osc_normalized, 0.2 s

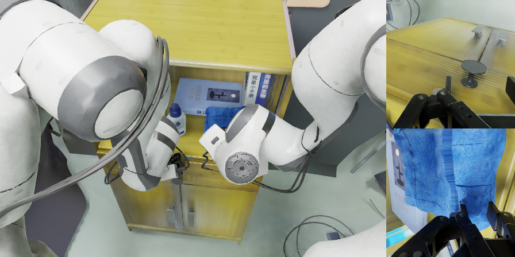R 456 -61 216, 70 10 -71, -70 -10 -71, 30. L 394 102 121, 17 -31 -94, -15 93 -34, 69. Camera -127 -38 960, 65 8 -75, 13 -99 0

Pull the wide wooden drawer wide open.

[0.000, 0.000, 0.000, 0.000, 0.000, 0.000, 1.00, 0.022, -0.055, -0.137, -0.011, -0.005, 0.009, -0.59]
